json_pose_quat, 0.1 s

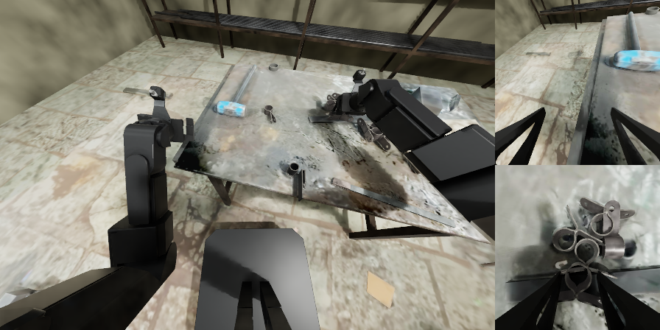R 686 -356 30, 53 -4 -85, -7 -100 0, 54. L 569 269 87, 83 8 -56, 0 -99 -15, 99. Base. Camera 218 28 420, 49 1 -87, -1 -100 -1
{"right": {"position": [0.686, -0.356, 0.030], "rotation": [0.010, 0.961, -0.033, 0.275], "gripper": 0.054}, "left": {"position": [0.569, 0.269, 0.087], "rotation": [0.065, -0.882, 0.034, -0.466], "gripper": 0.099}, "base": [0.000, 0.000, 0.000]}

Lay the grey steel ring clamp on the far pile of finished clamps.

{"right": {"position": [0.686, -0.355, 0.028], "rotation": [0.010, 0.960, -0.033, 0.278]}}
